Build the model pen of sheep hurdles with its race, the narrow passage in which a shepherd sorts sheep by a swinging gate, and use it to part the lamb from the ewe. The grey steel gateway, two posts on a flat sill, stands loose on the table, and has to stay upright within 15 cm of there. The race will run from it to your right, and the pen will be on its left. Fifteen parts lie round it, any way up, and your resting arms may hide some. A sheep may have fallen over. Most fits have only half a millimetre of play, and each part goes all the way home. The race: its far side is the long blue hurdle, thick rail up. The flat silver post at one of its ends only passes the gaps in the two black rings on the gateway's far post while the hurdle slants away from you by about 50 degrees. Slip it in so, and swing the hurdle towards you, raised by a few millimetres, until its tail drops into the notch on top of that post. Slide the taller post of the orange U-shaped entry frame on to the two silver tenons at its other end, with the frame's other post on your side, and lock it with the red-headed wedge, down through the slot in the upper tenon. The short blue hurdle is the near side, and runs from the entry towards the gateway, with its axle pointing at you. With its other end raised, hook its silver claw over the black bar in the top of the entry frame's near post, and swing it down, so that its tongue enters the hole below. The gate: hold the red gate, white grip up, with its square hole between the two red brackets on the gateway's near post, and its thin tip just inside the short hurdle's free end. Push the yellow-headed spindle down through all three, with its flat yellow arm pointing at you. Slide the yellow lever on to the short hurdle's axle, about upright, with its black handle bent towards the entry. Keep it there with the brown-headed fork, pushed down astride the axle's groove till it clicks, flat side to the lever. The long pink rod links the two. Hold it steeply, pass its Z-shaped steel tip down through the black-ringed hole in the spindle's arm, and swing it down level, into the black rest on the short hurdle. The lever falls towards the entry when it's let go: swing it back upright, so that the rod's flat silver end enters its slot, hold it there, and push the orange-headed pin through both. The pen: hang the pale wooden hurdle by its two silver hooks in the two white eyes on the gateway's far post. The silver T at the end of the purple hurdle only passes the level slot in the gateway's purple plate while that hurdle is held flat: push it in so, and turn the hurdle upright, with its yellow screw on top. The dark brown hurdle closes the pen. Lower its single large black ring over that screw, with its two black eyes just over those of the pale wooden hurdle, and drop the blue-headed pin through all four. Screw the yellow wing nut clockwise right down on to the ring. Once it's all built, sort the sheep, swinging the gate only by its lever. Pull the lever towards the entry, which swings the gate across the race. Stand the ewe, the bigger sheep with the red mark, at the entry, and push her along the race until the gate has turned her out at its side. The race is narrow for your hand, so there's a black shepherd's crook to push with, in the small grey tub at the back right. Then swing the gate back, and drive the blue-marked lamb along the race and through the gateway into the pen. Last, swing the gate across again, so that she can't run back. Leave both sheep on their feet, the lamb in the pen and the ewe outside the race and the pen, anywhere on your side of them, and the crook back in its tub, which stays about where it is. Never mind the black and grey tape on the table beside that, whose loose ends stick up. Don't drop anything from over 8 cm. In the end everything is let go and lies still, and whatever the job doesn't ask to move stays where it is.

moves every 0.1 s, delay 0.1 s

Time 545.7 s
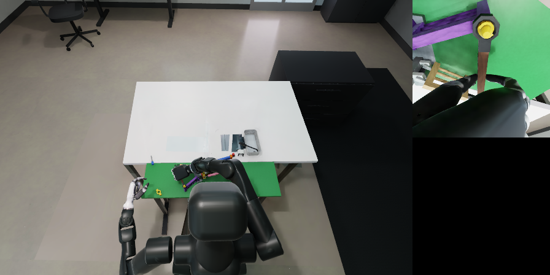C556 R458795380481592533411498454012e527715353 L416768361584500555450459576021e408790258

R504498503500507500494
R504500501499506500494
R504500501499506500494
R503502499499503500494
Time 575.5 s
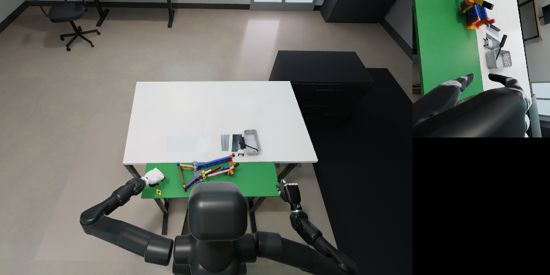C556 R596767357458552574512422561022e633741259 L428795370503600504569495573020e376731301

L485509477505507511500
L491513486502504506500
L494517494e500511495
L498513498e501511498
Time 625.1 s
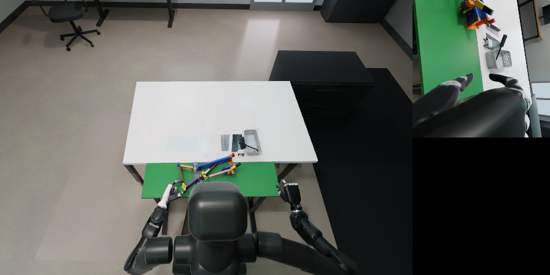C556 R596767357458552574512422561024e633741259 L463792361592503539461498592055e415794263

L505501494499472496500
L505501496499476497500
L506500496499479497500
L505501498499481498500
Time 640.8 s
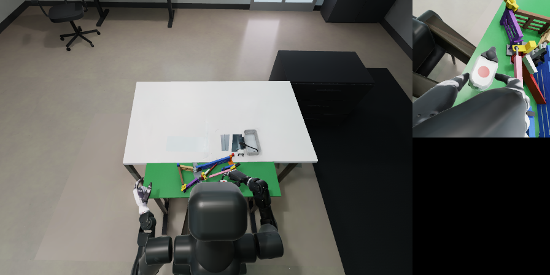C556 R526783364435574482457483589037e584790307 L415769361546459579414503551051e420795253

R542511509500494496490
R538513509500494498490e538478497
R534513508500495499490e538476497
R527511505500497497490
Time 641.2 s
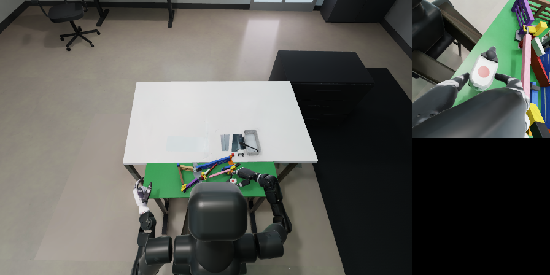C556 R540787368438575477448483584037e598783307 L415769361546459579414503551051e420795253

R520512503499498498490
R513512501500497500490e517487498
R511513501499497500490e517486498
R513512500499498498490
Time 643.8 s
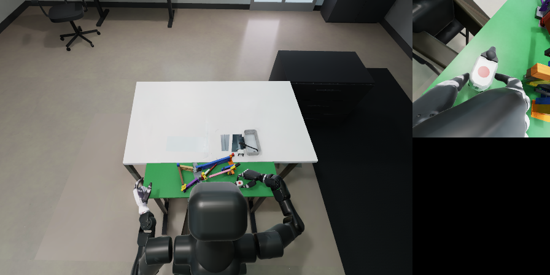C556 R550799369441576472443485581037e609776306 L415769361546459579414503551051e420795253

R498502500e506494501
R500502499
R502502500
R501503500
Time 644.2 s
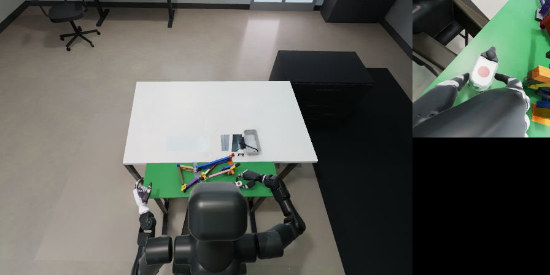C556 R549800369440575472443484580037e610775306 L415769361546459579414503551051e420795253

R500500500
R500500500500500500490
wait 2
R500500500500500500520
R500500500500500500520
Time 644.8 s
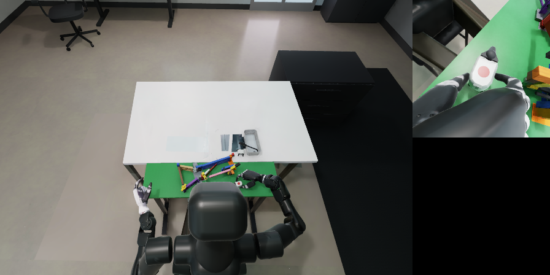C556 R549800369440575472443484580037e610775306 L415769361546459579414503551051e420795253

R500500500500500500516
R500500500500500500505
hold
hold
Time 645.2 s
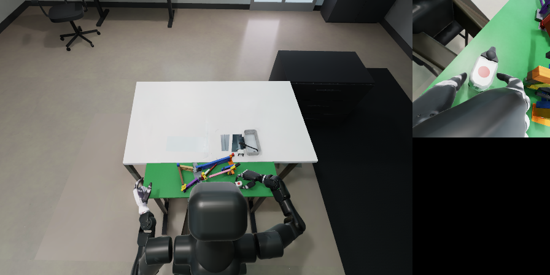C556 R549800369440574472443484580046e610775306 L415769361546459579414503551051e420795253

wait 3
R501500500499505497500
R501500501498510494500
R500499498498510493500
R500499496498510493500
R499499496498510493500
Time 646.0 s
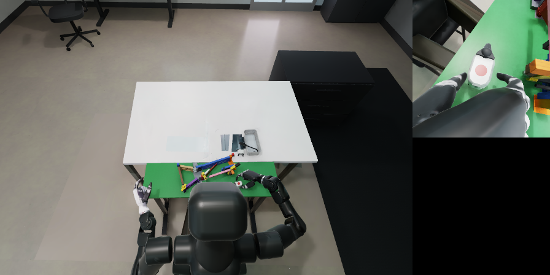C556 R549800370443579477452490587046e610775304 L415769361546459579414503551051e420795253

R498499496498510494500
R497497497498510494500
R497497497498510494500
R497497497498510494500
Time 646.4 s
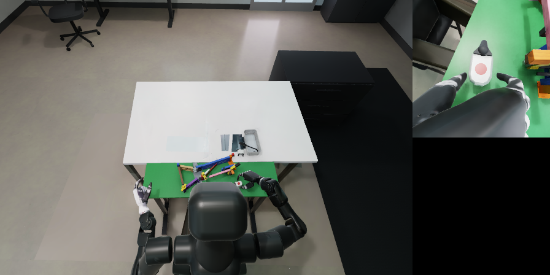C556 R550800370448584484466497594046e610776302 L415769361546459579414503551051e420795253

R497498497498510494500
R496498498499505497500e484514499
R492497499
R497500498
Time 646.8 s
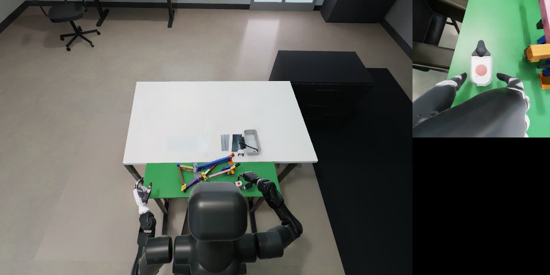C556 R550799369453587488476500597046e607779303 L415769361546459579414503551051e420795253

hold
hold
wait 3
R500501500500500500495
R499503500500501500495
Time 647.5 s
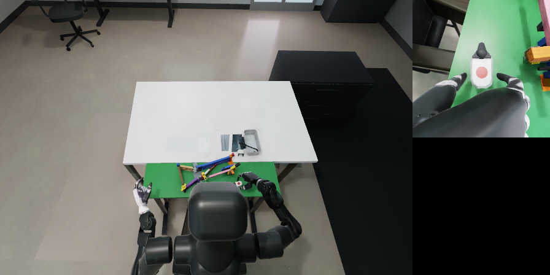C556 R549799369452587488476501597046e606780302 L415769361546459579414503551051e420795253

R500502500501501500460
R499501500500500500460e494506497
R499501500500500500472e495505499
R498500500500500501472
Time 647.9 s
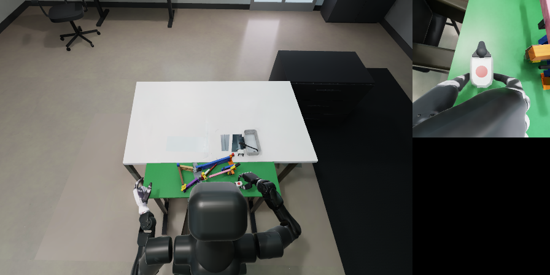C556 R549800369452587488476500597034e605780302 L415769361546459579414503551051e420795253

R499500500500500501472
hold
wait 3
R500492500
R500483501
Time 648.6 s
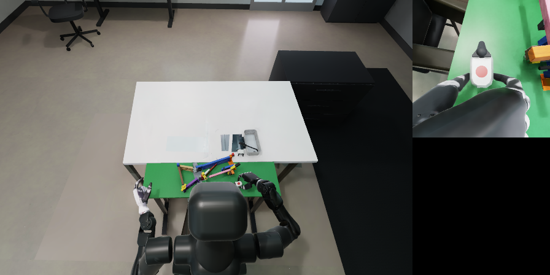C556 R549800369452587488477500597034e605780302 L415769361546459579414503551051e420795253

R513472507
R526464514502499500490
R541462522
R548463528502500499490
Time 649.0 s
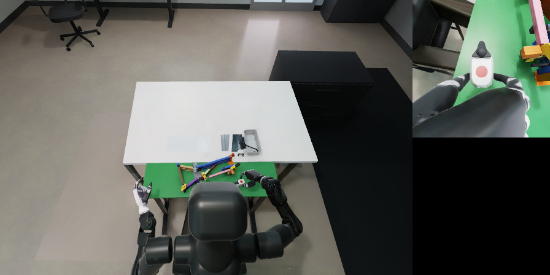C556 R552793369450586485475502597034e607778304 L415769361546459579414503551051e420795253

R542469530
R535475530502500498490e521463516
R528478528e520462517
R523483520501500498490
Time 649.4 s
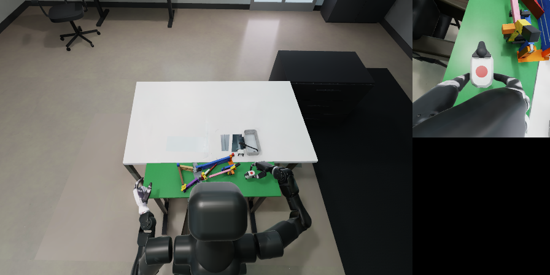C556 R566782378450585485473502596034e615767310 L415769361546459579414503551051e420795253

R519486525501499499490
R514490532
R512491534501498500490e499475525
R506494536e496475527
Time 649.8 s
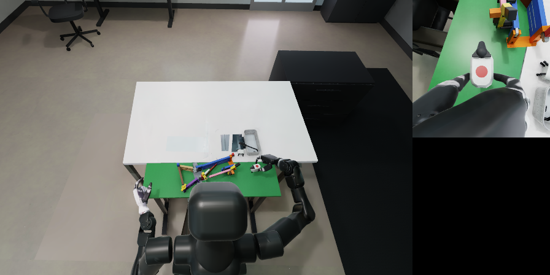C556 R575779389451586483471502596034e617757317 L415769361546459579414503551051e420795253

R505499538501498499490
R503499534
R491504532502498500490
R485511531
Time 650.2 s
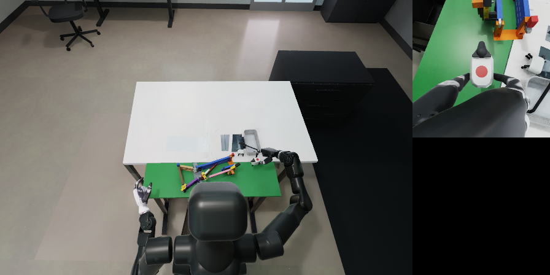C556 R578780400452586482469503595034e614751326 L415769361546459579414503551051e420795253

R482514530500497500490e475492530
R477516525e475494526
R475515521
R475514516
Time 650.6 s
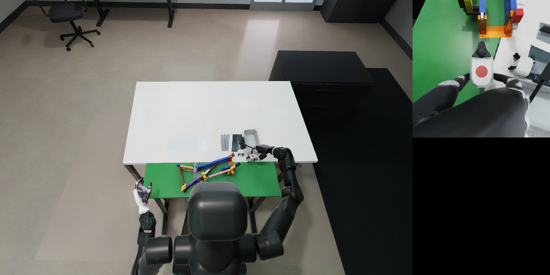C556 R572788410452586481467503594034e604750336 L415769361546459579414503551051e420795253

R479514510
R483511507501498500490
R486509505
R489507504
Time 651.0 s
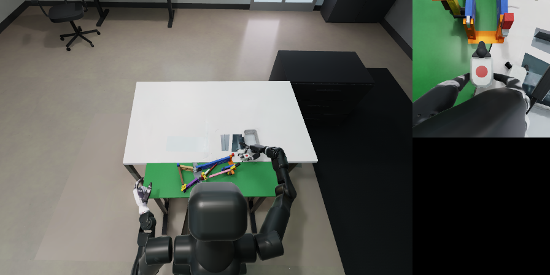C556 R565793413452586481466502594034e598752340 L415769361546459579414503551052e420795253

R492505504
R493504502
R494504500
R494504499
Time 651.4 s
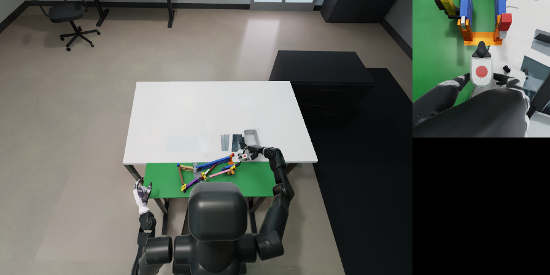C556 R562796414452585480465502594034e596753341 L415769361546459579414503551052e420795253

R495505499e502498499
R497506498e503498499
R500503499
R502499501
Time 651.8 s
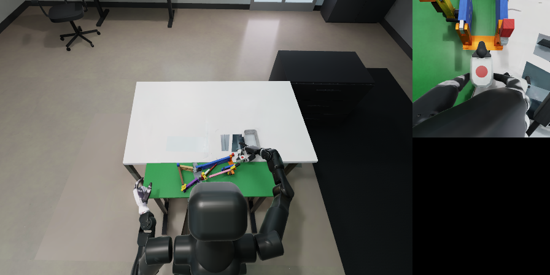C556 R559798413453586480464502593034e596754340 L415769361546459579414503551052e420795253

R501498501
R501499501
R501498502
R500498502
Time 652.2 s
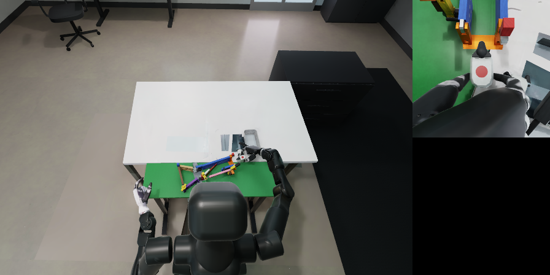C556 R559798413453586480464502593033e596754340 L415769361546459579414503551052e420795253

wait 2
R496502499
R491504497500501500490
R487504495
R488505493499499500490
R492503495
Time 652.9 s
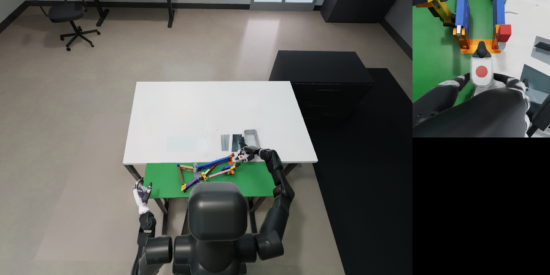C556 R557798413452586482466501594033e597755339 L415769361546459579414503551052e420795253

R493502496
R492502497
R492502496
R492502496
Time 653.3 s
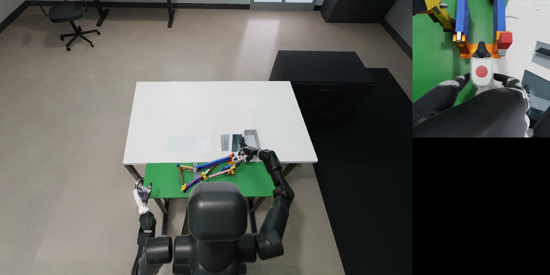C556 R554798412452586482466501594033e597756339 L415769361546459579414503551052e420795253

R492502496
R492502496
R494503497
R497503498
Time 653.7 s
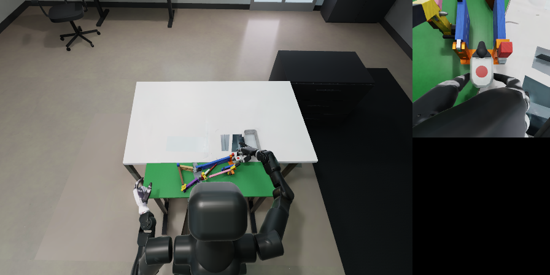C556 R551798411451585482466501594033e596757338 L415769361546459579414503551052e420795253

R499502499
R500502499
R500502499
hold
